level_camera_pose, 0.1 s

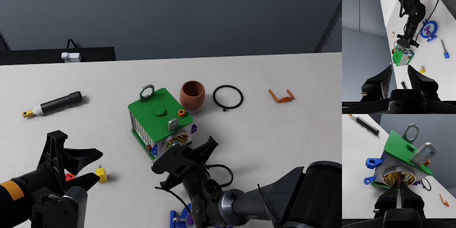R 21 651 368, -27 44 85, 72 -50 49, 6. L -132 451 217, 55 54 64, -20 83 -53, 40. Camera 719, 0 81 59, 100 0 0
R505663342473544585572450549006 L467613304555554564480583447040

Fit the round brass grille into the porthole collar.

R505663342473544586572450548000 L467613304555554564480583447041
